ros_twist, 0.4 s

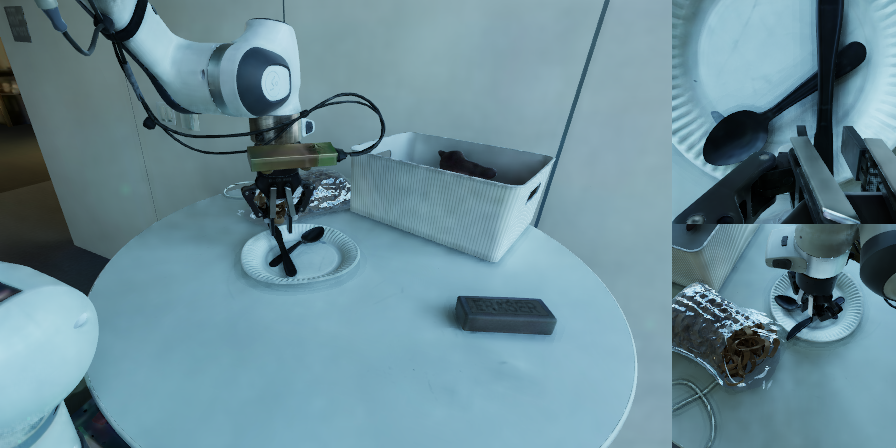R 458 -21 48, 0 0 -100, -68 73 0, 30. Camera -59 -349 354, 83 34 -44, 39 -92 3

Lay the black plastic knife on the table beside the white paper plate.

twist: {linear: {x: 0.000, y: 0.000, z: -0.025}, angular: {x: 0.00, y: 0.00, z: 0.00}}
gripper: {position: 0.030}
